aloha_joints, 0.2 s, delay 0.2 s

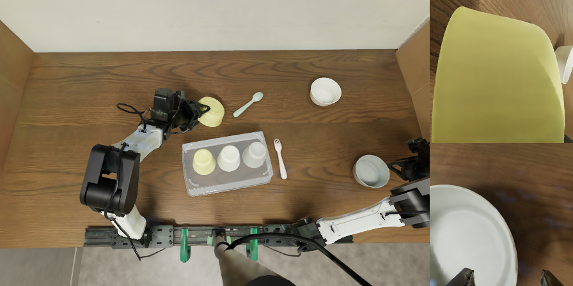R joints -68 134 113 -79 -30 -90, 228 -606 86, 40 33 -85, 34 -92 -20, 35. L joints -14 106 57 9 39 -62, 417 48 110, 43 -73 -53, 29 -45 85, 46. Camera 33 15 910, 32 0 -95, -1 -100 0
[-0.240, 1.856, 0.989, 0.149, 0.675, -1.080, 0.50, -1.191, 2.334, 1.966, -1.379, -0.520, -1.563, 0.38]

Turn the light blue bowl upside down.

[-0.244, 1.877, 0.973, 0.178, 0.669, -1.076, 0.03, -1.189, 2.340, 1.907, -1.314, -0.518, -1.559, 0.39]
